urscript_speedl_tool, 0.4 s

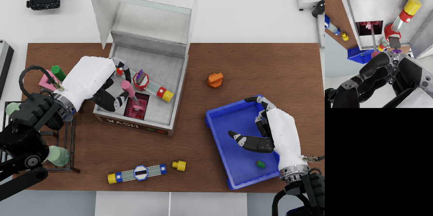R 147 798 194, -85 24 47, 45 -14 88, 72, tips -57 98 189, -59 187 202, -63 120 151, -83 124 141, -103 129 132. L -93 737 246, 74 67 -4, 17 -14 98, 17, tips 36 117 188, 39 172 198, 43 127 147, 64 131 139, 85 135 132. Camera 976, -3 96 26, 100 3 0

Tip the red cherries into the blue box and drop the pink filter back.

speedl(in_tool([0.000, 0.000, 0.000, 0.00, 0.00, 0.00]), a=5) # right
rq_move(43) # right
set_thumb([0.000, 0.000, 0.000]) # right
set_index([0.000, 0.000, 0.000]) # right
set_middle([0.000, 0.000, 0.000]) # right
set_ring([0.000, 0.000, 0.000]) # right
set_little([0.000, 0.000, 0.000]) # right
speedl(in_tool([-0.075, 0.014, -0.069, 0.00, 0.00, 0.00]), a=5) # left
rq_move(255) # left
set_thumb([0.000, 0.000, 0.000]) # left
set_index([0.000, 0.000, 0.000]) # left
set_middle([0.000, 0.000, 0.000]) # left
set_ring([0.000, 0.000, 0.000]) # left
set_little([0.000, 0.000, 0.000]) # left
